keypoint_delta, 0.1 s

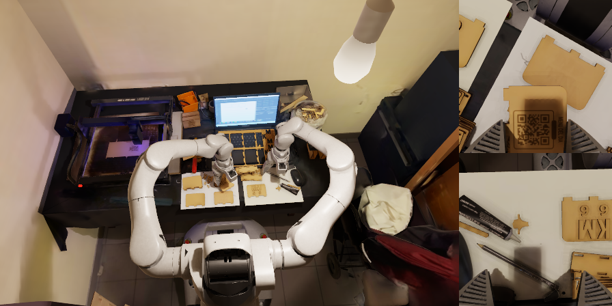R 235 1317 683, 0 100 -1, -100 0 -3, 102. L -30 1340 642, 0 100 -1, -84 -1 -54, 67. Camera 1399, 0 86 52, 100 0 0

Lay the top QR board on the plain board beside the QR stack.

R500500500504500500495500500 L498500479521500485480499518
